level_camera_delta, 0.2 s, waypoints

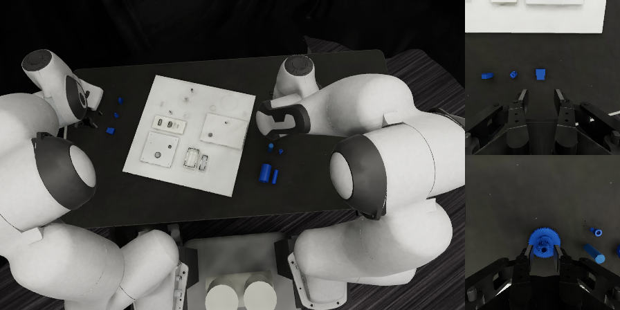R 153 1020 444, 0 100 0, -18 0 -98, 30. L -456 980 433, 0 100 -1, -23 -1 -97, 38. Camera 1091, -1 95 30, 100 1 0

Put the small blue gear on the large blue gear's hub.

R496429500500500499499 L500500500500500499501
